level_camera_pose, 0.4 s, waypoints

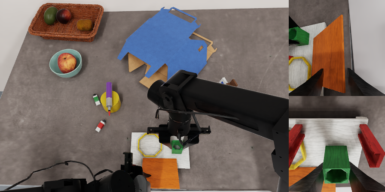R 62 658 203, -1 96 -27, 100 0 -3, 30. L -29 629 96, 58 76 29, -4 38 -92, 32. Camera 710, -5 87 50, 100 5 0
R515665301499596473600500497030 L493657274558576529496538408032

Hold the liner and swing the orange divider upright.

R515665301500597474600500497018 L494651280558580518496524403023
